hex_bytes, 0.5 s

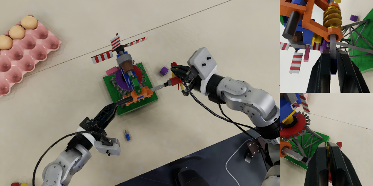R 88 685 260, -75 43 51, 60 12 79, 2. L -66 718 171, 62 11 78, 11 97 -22, 8. Camera 829, 0 96 28, 100 0 0

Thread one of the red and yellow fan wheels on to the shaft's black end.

8067C6826800800800FFF7FC8017FC7FB7F5800FFF
